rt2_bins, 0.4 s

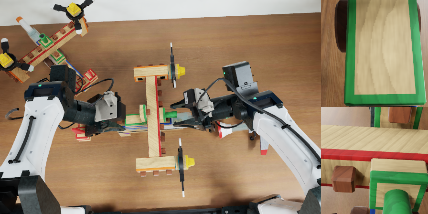R 261 -22 231, -4 94 -35, 100 5 2, 42. L 266 136 183, 0 -71 -70, -100 -1 1, 32. Camera 30 27 893, 36 -1 -93, -5 -100 -1

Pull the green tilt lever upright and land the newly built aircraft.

0 132 129 129 128 126 125 142 128 128 128 128 128 128 255
